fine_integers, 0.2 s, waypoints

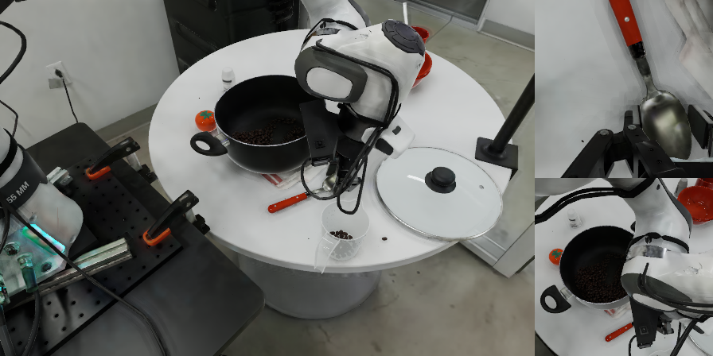R 485 -220 14, -9 18 -98, 65 76 8, 44. Camera 54 -478 589, 45 48 -75, 70 -71 -4
48549,-21979,1386,-10280,-28069,-2091,4365

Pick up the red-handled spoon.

48938,-22627,1203,-8830,-28183,-1861,409
